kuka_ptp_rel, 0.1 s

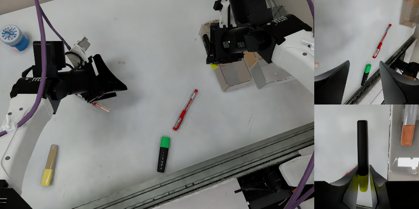R joints 3 95 73 -40 -11 15, 375 -244 119, 45 20 -87, -8 -96 -27, 16. L joints -21 117 88 -32 41 -27, 382 38 106, 13 -73 -67, -12 -68 72, 51. Camera 142 4 753, 24 -9 -97, -34 -94 0

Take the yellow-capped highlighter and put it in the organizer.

R: PTP_REL {A1 -1.90, A2 -0.30, A3 -0.25, A4 -0.38, A5 0.06, A6 -2.31}
R: GRIP(0.0)
L: PTP_REL {A1 0.82, A2 -1.23, A3 -0.91, A4 -2.14, A5 -1.77, A6 3.09}
L: GRIP(50.9)
